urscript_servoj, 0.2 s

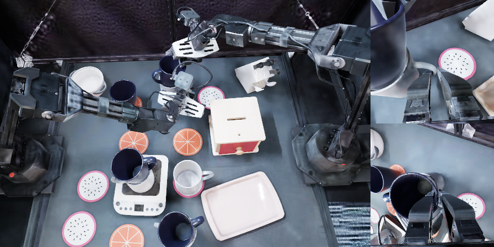R joints -36 16 1 7 45 31, 286 -27 141, 20 42 -89, 39 -86 -32, 5. L joints 8 35 7 -98 -48 62, 225 -49 55, 78 -35 -52, -41 -91 0, 7. Camera -285 -27 839, 45 0 -89, -3 -100 -2
servoj([-0.6269, 0.2722, 0.0181, 0.1219, 0.7932, 0.5339]) # right
rq_move(234) # right
servoj([0.1319, 0.6023, 0.1137, -1.7184, -0.8452, 1.0768]) # left
rq_move(227) # left

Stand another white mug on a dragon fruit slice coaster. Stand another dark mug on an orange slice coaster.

servoj([-0.6288, 0.2516, -0.0120, 0.1267, 0.8453, 0.5340]) # right
rq_move(255) # right
servoj([0.1345, 0.6040, 0.1175, -1.7127, -0.8415, 1.0706]) # left
rq_move(255) # left
